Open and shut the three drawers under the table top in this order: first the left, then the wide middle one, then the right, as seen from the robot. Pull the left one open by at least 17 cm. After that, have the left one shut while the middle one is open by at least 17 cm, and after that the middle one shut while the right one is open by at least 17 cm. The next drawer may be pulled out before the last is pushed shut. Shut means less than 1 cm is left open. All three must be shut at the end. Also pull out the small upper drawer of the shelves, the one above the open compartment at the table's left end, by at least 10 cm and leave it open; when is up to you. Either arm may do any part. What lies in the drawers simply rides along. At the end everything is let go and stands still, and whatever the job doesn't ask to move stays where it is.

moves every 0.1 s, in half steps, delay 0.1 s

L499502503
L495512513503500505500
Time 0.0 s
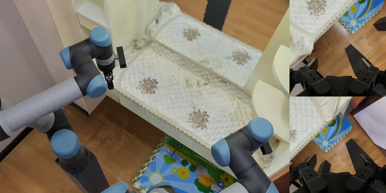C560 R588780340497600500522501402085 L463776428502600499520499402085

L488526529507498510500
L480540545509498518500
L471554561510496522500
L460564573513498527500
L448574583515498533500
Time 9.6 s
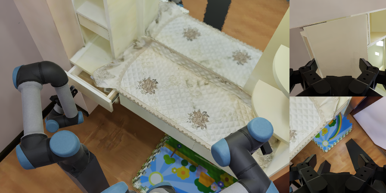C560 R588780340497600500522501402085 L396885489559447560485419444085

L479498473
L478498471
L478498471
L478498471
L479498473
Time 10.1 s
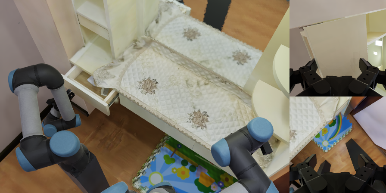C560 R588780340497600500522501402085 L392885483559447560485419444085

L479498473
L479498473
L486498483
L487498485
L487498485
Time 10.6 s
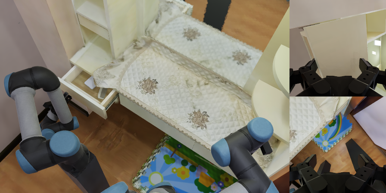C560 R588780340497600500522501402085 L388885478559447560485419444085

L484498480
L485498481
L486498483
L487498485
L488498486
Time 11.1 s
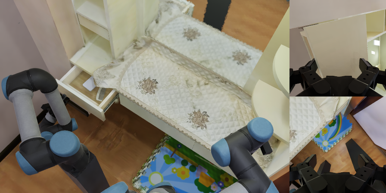C560 R588780340497600500522501402085 L386885474560447560485419444085

L488498486
L489498488
L491498489
L492498491
L492498491
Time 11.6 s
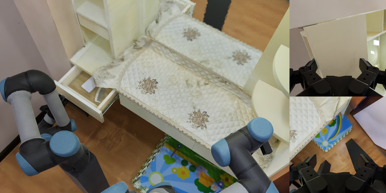C560 R588780340497600500522501402085 L384885472560447560485419444085

L492498491
L493498493
L493498493
L493498493
L493498493
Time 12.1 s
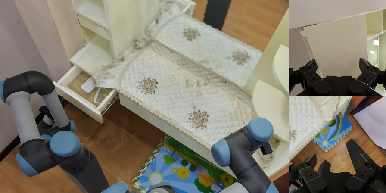C560 R588780340497600500522501402085 L383885470560447560485419444085

L494498494
L494498494
L494498494
L494498494
L494498494
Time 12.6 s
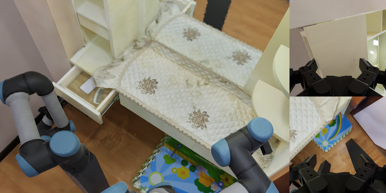C560 R588780340497600500522501402085 L382885469559447560485419444085

L494498494
L494498494
L494498494
L495498496
L496498498
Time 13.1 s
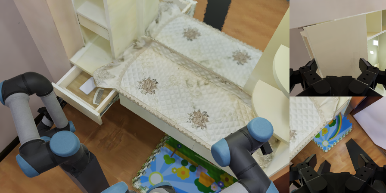C560 R588780340497600500522501402085 L382885468559447560485419444085

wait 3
L504498509
L511498519
L518498527
L520498530
L520498530
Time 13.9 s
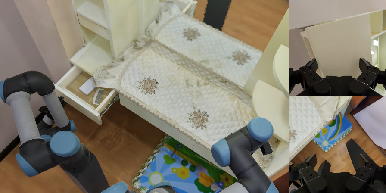C560 R588780340497600500522501402085 L383885471559447561485419443085

L520498530
L518498524
L518498524
L520498525
L521498532
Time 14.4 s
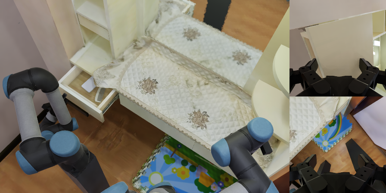C560 R588780340497600500522501402085 L387885476559446561485419443085

L522498533
L523498530
L523498530
L520498525
L518498527
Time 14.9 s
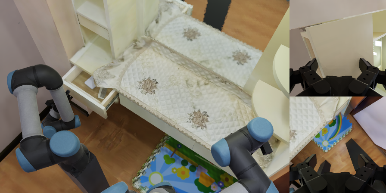C560 R588780340497600500522501402085 L391885482559446561485419443085

L521498527
L523498530
L523498530
L523498530
L523498530
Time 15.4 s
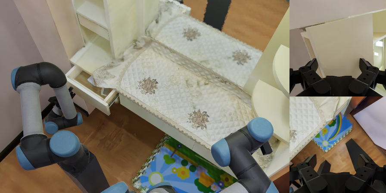C560 R588780340497600500522501402085 L395885488559447561485419443085

L520498525
L520498525
L521498527
L523498530
L523498530
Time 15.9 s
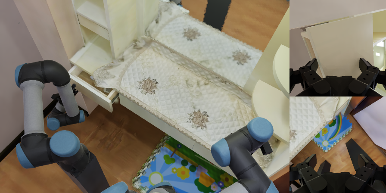C560 R588780340497600500522501402085 L399885493559447561485419443085

L524496532
L524496532
L520496525
L518498524
L521498527
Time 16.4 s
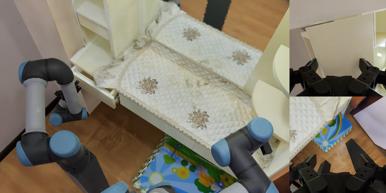C560 R588780340497600500522501402085 L403885499559447561485419443085

L524498532
L524496532
L523496530
L523496530
L520496525
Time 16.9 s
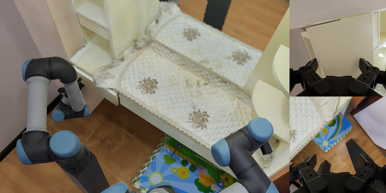C560 R588780340497600500522501402085 L407885505559447561485419443085

L516496520
L513496515
L511496512
L509496511
L504506502
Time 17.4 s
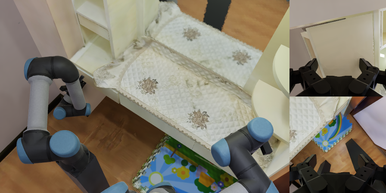C560 R588780340497600500522501402085 L409885508559447561485419443085

L499518496
L497522492
L494520487
L491518482
L489518481
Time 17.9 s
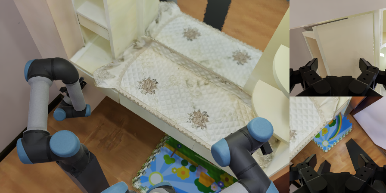C560 R588780340497600500522501402085 L408888506559446560485419443085

L488512479
L486506476
L483504471
L483504471
L485506474
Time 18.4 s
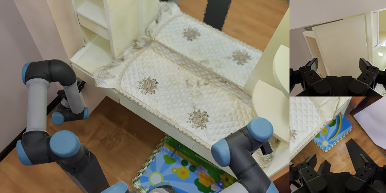C560 R588780340497600500522501402085 L404889501559446560485420443085

L483496471
L482486466
L480474463
L482468469
L485468478
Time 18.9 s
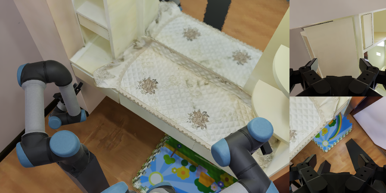C560 R588780340497600500522501402085 L400886494559446560485419443085

L490470485
L496482493
L499490498
hold
hold
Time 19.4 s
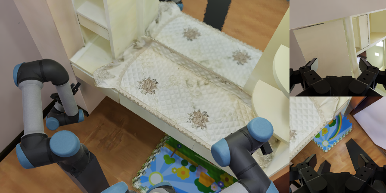C560 R588780340497600500522501402085 L398882492559446560485419443085

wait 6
L503474493499498498500
L504448488498498497500
L505410482496496493500
L507394481496496493500
L509380482496494493500
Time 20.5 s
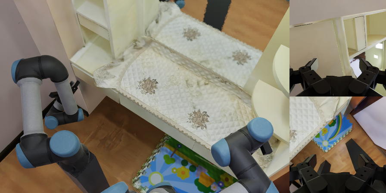C560 R588780340497600500522501402085 L398871490557446562484418445085

L514380486496494493500
L519380497496494493500
L526382507497496492500
L534388523497496492500
L542394534496496491500
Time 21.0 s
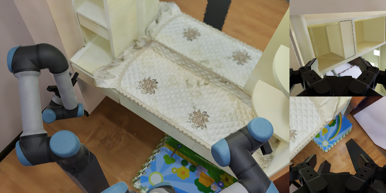C560 R588780340497600500522501402085 L402844488551446567481417447085

L548404550496494493500
L552408559496494493500
L555416567496494493500
L555420571496496493500
L557426575496496493500
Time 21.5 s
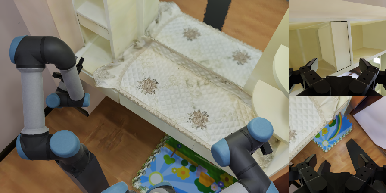C560 R588780340497600500522501402085 L413822501545446571478416449085

L558428579497494492500
L554438572497494492500
L546446565498496494500
L535458549498498497500
L530466540498498497500
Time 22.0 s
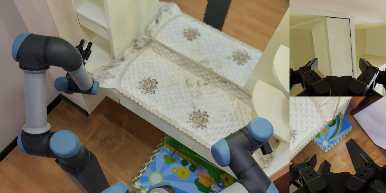C560 R588780340497600500522501402085 L425808516540446574476416451085

L517482522
L508492512
hold
hold
L518482527
L535464551
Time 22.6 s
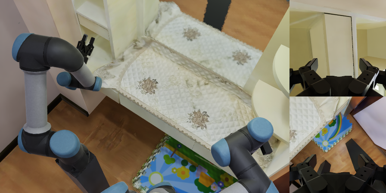C560 R588780340497600500522501402085 L428805521538446575475416452085

L536460553
L525472537
L515480519
L512480514
L505482504
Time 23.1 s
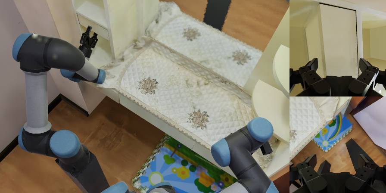C560 R588780340497600500522501402085 L433798529538446575475416452085

L499484498
L491490487
L485496478
L479500473
L479500473
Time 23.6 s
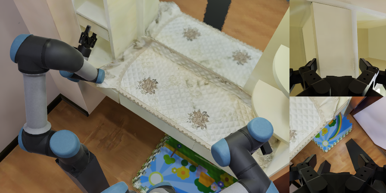C560 R588780340497600500522501402085 L432796527538446575475416452085

L479500473
L479498473
L478498474
L478498474
L478498474
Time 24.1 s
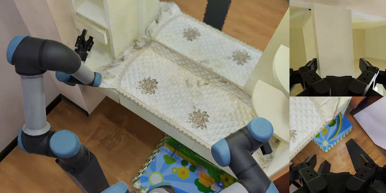C560 R588780340497600500522501402085 L428796521539446575475416452085

L478498471
L478498471
L478498471
L478498474
L478498474
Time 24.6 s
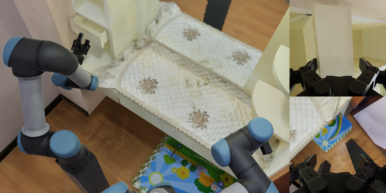C560 R588780340497600500522501402085 L424796515538446575475416452085

L478498474
L479498473
L478498471
L479498473
L480498475
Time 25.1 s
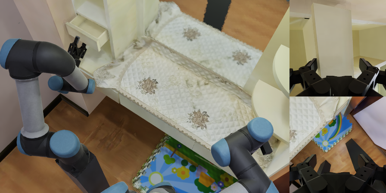C560 R588780340497600500522501402085 L419796509538446575475416452085

L482498476
L483498478
L485498481
L489498488
L491500489
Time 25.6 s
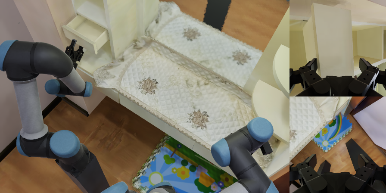C560 R588780340497600500522501402085 L416796504538446575475416452085

L491504489
L489506488
L491508489
L492510491
L492510491
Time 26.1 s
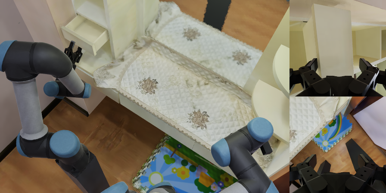C560 R588780340497600500522501402085 L414797502538445574475416451085

L492510491
L493510493
L494510494
L494510494
L494510494
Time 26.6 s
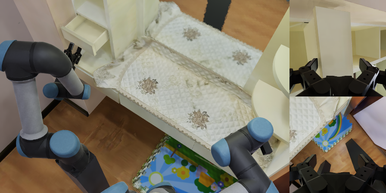C560 R588780340497600500522501402085 L413798500538445574475416451085

L494510494
L495508496
L497508495
L497508495
L497510495
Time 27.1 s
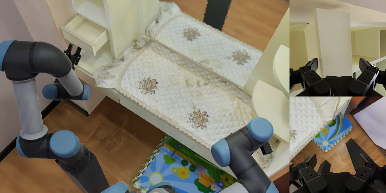C560 R588780340497600500522501402085 L413799499538445574475416451085

L495508496
L495508496
L495508496
L495510496
L495510496
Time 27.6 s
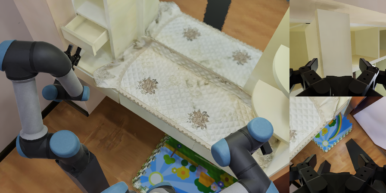C560 R588780340497600500522501402085 L412799498538445574475416451085

L495508496
L498506497
L499504498
L499504498
L500504500
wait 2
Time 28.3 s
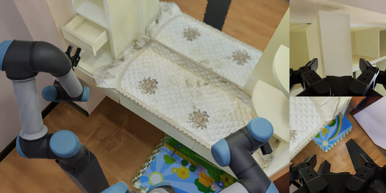C560 R588780340497600500522501402085 L412800498538446575475416452085

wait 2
L515506497501502502500
L560518486504512507500
L625536467509526513500
L688554439513540520500
L728568402520550525500
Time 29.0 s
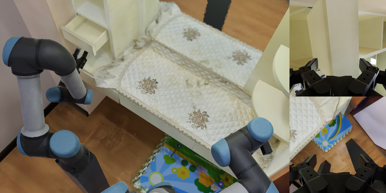C560 R588780340497600500522501402085 L426804494548445568475417451085

L748576360525558527500
L748578317531564525500
L655550369520542515500
L635550349523542513500
L630552314531550513500
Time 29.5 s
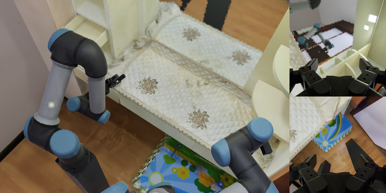C560 R588780340497600500522501402085 L473819463579447532468421447085

L613546335527544511500
L583540333526542507500
L565540317529544504500
L566550265537556504500
L534540304530548502500
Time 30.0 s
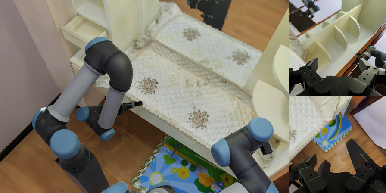C560 R588780340497600500522501402085 L496830421586450488453432445085

L515528350523536499500
L504518406513524498500
L500508457506510498500
L499502488
hold
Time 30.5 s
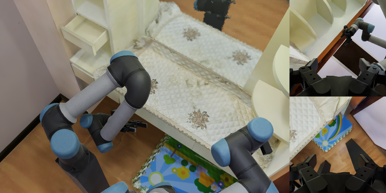C560 R588780340497600500522501402085 L499835396580453463440439447085

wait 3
L503500501
L515504504501498494500
L530508509500494486500
L545516513500490476500
L556522515498488472500
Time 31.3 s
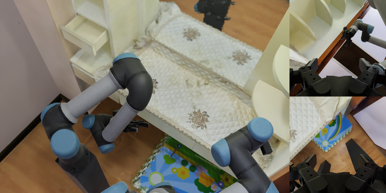C560 R588780340497600500522501402085 L502836396578449465438443446085

L565530514498484468500
L567536510493482464500
L564546505489480462500
L559556501483480461500
L553566496478478464500
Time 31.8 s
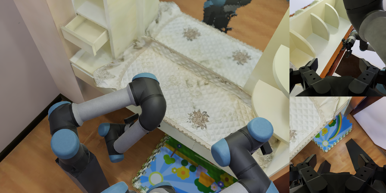C560 R588780340497600500522501402085 L517843399565428478432457440085

L543578493474476465500
L535590491468478471500
L525604490466478475500
L518614491462482482500
L512620492459482486500
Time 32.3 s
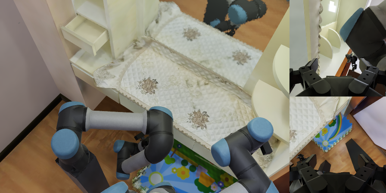C560 R588780340497600500522501402085 L526862397547412507433460437085

L507624493459486494500
L503622493462488497500
L500618493465492502500
L501606494471494503500
L499590496475496505500
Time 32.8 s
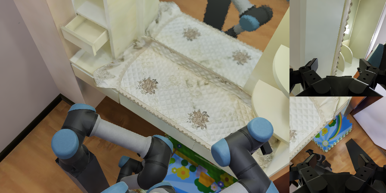C560 R588780340497600500522501402085 L527889396541417538438444445085

L499568496482498505500
L498544497488500503500
L499520498
L498506501
hold
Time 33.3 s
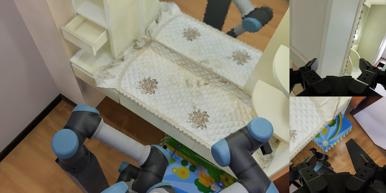C560 R588780340497600500522501402085 L527901395543423547440437451085

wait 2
L517482522498490501500
L538464542497482502500
L548452554497476502500
L545456549497480502500
L538462542497482502500
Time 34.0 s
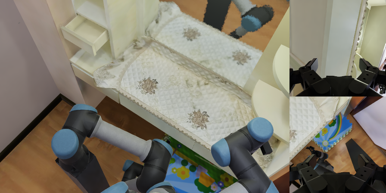C560 R588780340497600500522501402085 L533895401539424552446435446085

L535466537497484502500
L527474530498488501500
L522478526498490501500
L515476519
L513470515
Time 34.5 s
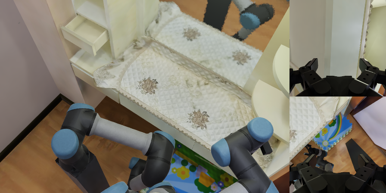C560 R588780340497600500522501402085 L540889408534426557452434442085

L504472507
L499476498
L491486487
L487492477
L484498472
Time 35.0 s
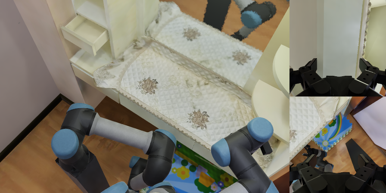C560 R588780340497600500522501402085 L539885408534426558453433442085

L481498472
L482498473
L481498472
L481500472
L481500472
